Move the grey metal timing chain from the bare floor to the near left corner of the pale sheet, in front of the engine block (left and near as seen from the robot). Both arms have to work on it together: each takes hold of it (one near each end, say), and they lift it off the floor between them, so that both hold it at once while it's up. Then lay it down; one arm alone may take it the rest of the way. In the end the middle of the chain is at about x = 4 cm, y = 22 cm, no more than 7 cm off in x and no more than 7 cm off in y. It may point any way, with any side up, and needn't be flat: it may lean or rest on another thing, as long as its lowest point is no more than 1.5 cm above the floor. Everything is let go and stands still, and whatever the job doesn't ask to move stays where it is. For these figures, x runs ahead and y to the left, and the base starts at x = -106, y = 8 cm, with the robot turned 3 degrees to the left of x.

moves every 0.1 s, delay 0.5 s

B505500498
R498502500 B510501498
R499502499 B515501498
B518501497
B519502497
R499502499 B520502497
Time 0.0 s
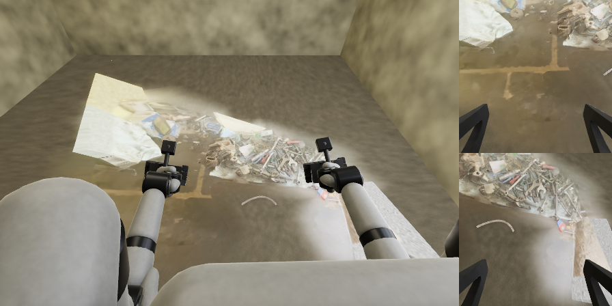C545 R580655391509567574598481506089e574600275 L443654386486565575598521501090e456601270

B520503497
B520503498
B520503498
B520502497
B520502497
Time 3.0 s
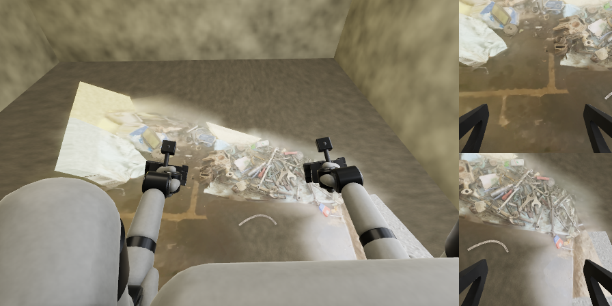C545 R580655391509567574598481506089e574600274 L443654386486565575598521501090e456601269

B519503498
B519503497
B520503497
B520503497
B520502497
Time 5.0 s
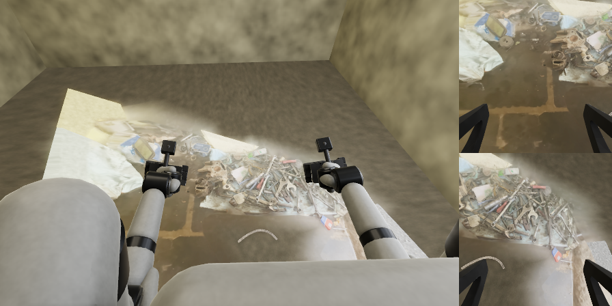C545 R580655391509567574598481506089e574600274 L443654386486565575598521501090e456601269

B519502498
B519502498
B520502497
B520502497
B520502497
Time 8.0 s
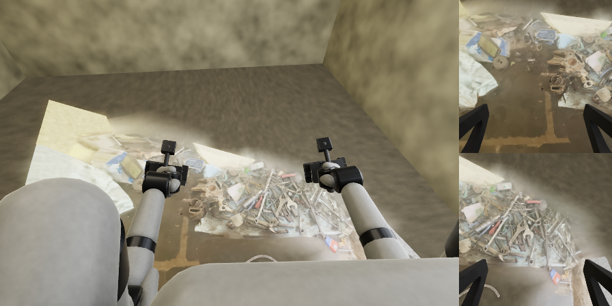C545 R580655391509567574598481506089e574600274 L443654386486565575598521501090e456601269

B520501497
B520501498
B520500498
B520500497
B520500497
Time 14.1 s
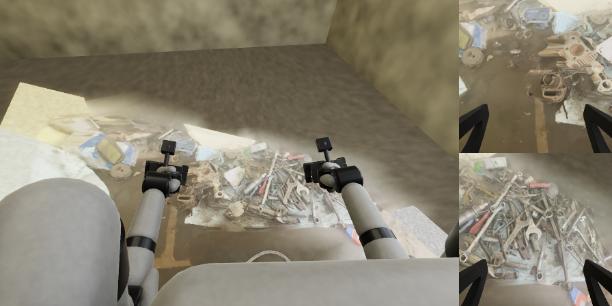C545 R580655391509567574598481506089e574600274 L443654386486565575598521501090e456601269

R500523500e500522500 L500522500e500522500
R500523500e500523500 L499522500e500522500
R500523500e500523500 L499522500e500523500
R500523500e500523500 L500523500e500523500
R500522500e500522500 L500523500e500522500
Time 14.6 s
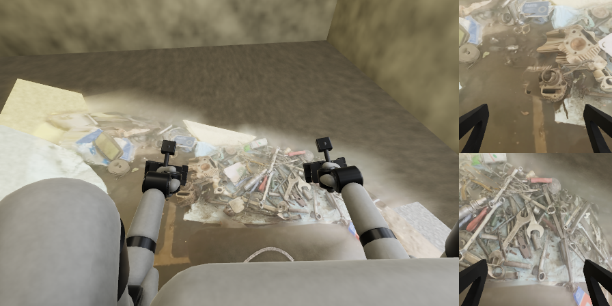C545 R580655391509567574598481506089e574600274 L443654386486565575598521501090e456601269

R500522500e500522500 L500523500e500522500
R500522500e500522500 L500522500e500522500
R500523500e500523500 L500522500e500523500
R500523500e500523500 L500522500e500523500
R500516500e500516500 L500517500e500517500
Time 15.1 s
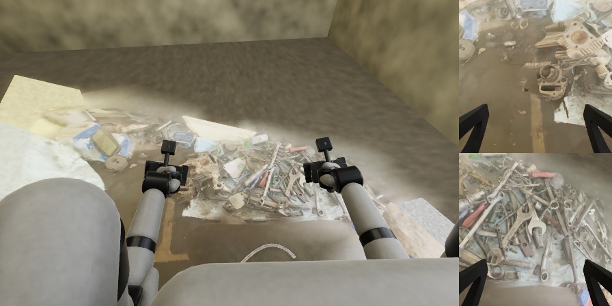C545 R580655391509567574598481506089e574600274 L443654386486565575598521501090e456601269

R500510500e500510500 L500511500e500510500
R500506500e500506500 L500505500e500506500
R500505500e500505500 L500504500e500505500
R499505500e500506500 L500504501e500506500
R499504500e500507500 L500505500e499507500
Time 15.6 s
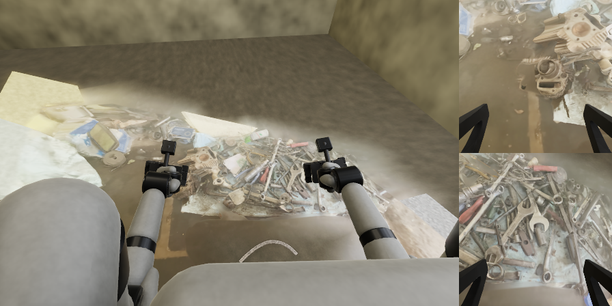C545 R580655391509567574598481506089e574600274 L443654386486565575598521501090e456601269

R500505500e500507500 L499505500e499507500
R499504501e500505500 L500504500e500505500
R498504501e501505500 L500504500e500505500
R498504500e501506500 L500504500e499506500
R500504500e501507500 L500505500e499507500
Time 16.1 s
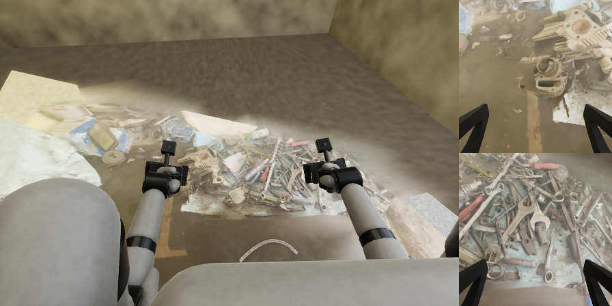C545 R580655391508567574598481506089e574600274 L443654386486565575598520501090e456601269

R500504501e500507500 L500505500e500507500
R500504500e500506500 L499504500e500506500
R499504500e501505500 L500504500e499506500
R499504500e501506500 L499504500e499506500
R500504500e501505500 L500504500e500505500
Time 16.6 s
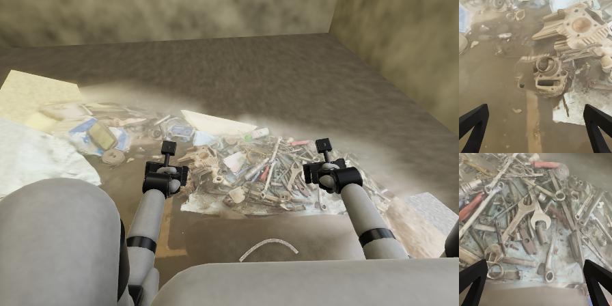C545 R580655391508567574598482506089e574600274 L443654386486565575598520501090e456601269

Re500503500 L500502500e500503500
Re500502500 Le500502500
Re500502500 Le500502500
Re500502500 Le500502500
hold
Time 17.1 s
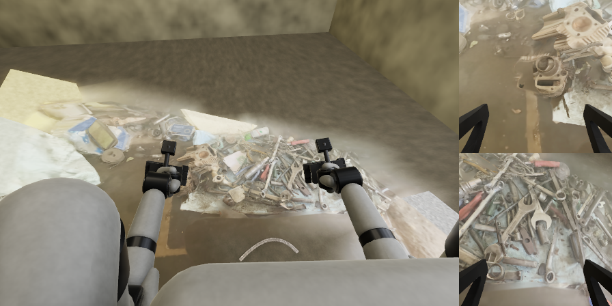C545 R580655391508567574598482506089e574600274 L443654386486565575598520501090e456601269

hold
hold
hold
L500502500
L500502500
L500502500
L500502499
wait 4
R497504494497496499500 L509504493498504501500
R494507488495493499500 L519508487495508501500
R491511483493489498500 L528513480492512501500
R491515479491489498500 L529514477492513502500
R492514481492490498500 L525511480493511502500
R493511482493490498500 L525512480493511502500
R492511481492489498500 L527511480492512502500
R492512481492489498500 L526511481493512502500
R492512482493489498487 L524510481493512502487
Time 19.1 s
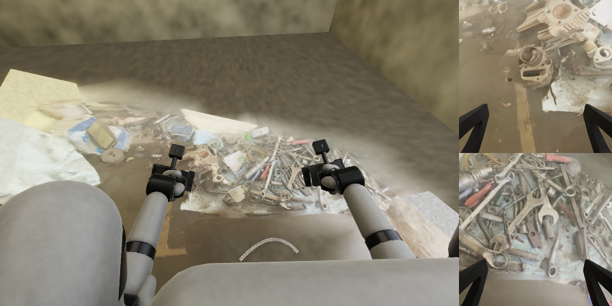C545 R577656387502571570597481517089e578600272 L452656381493570571597521488090e454601266

R492511482493489498487 L525510480493512502487
R494510483493490498493 L525510482493511502494
R494508484493490498488 L524507484494511502489
R494508484493489497488 L526506484494512502489
R493508485493489497493 L525507484494512502494
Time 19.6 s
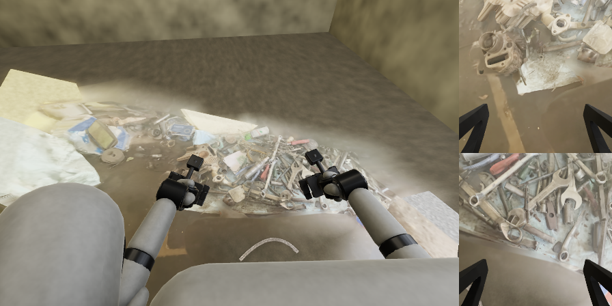C545 R572661378493580560591481536086e585597270 L465661371505579562592520467086e450600263

R494508485493490497490 L524508483493512502490
R494508484493489498490 L524508483493512502490
R495508485493490498495 L523509484494511502494
R495508485493490497495 L522510483493511502496
R494509484493489497495 L524510482493512503500
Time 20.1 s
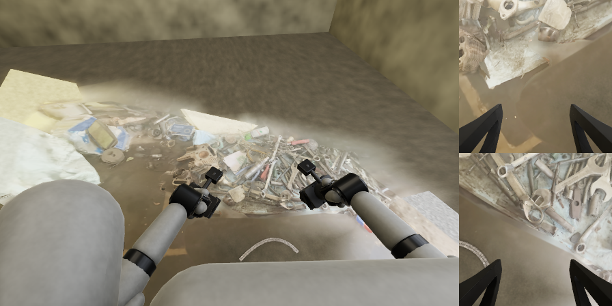C545 R567667368485588546581485556063e592593270 L481667360515586548582516445064e447598264

R495509484493490498500 L523508484494511502500
R498511484493490498500 L524508485494510502500
R498510485493490497500 L523507486494510502500
R497508487494491498500 L523506487494510501500
R499506491496494498500 L515504493496507501500
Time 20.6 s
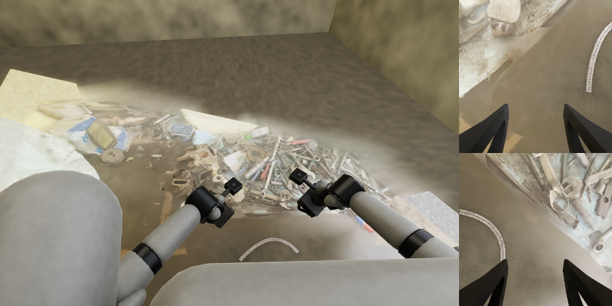C545 R562669361481592533570489570049e595589272 L493671352520591535570511430050e446596268

R502505494497495498500 L512504495497505501500
R500506493497496499500 L511504494497505501500
R500506494497496499500 L511504493497505500500
R501505495497496499500 L508503496498504500500
R501504496498497499500 L507502497499503501500
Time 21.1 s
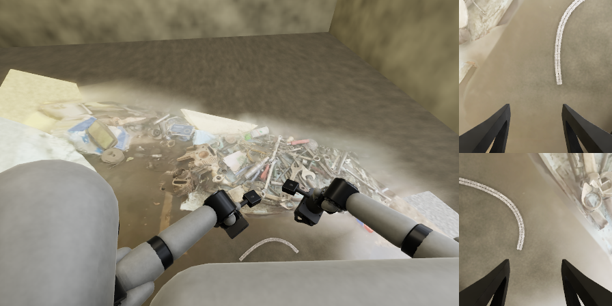C545 R558673353479596519557496582048e597585275 L505675343523595520556504417049e448593274

R502504497499497499500 L507502497499503501500
R501505495498497499500 L507502497499503500500
R501505494497497499500 L506503497498503500500
R502504497 L505503498499503500500
R503503499 L504501500
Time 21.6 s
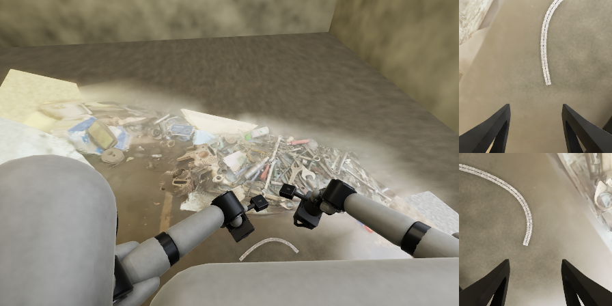C545 R557674350479597514552499585048e598584276 L509676340523596515551501414049e450593276

R503503499
R502503499
R502503499
R502503499
R502503499
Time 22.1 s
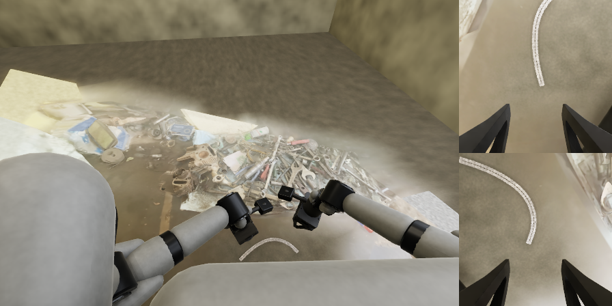C545 R556675349479597511549500587048e598583277 L511677338523597512548499412049e451592277

R501502500
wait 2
R500508500e500508500 L500508500e501508501
R500516499e500515500 L500515500e501515501
R500521499e500521499 L500521499e501521501
R500523499e500523499 L500523499e501523500
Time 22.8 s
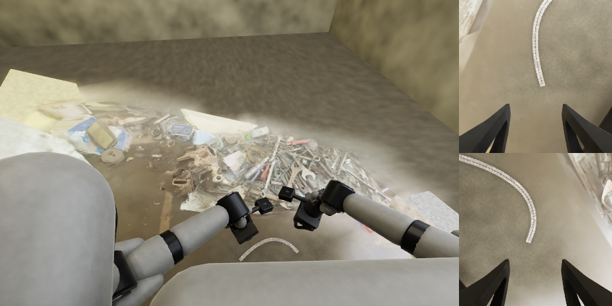C545 R557675349480597511549501587048e598584277 L511677338523596512547499412049e451593278

R500523500e500523500 L500523499e501523500
R500522500e500523500 L500523499e501523500
R500523500e500523500 L500523500e501523500
R500523500e500523500 L500523500e501523500
R500523499e500523500 L500523499e501523500
R497522498e501523500 L500521499e499523501
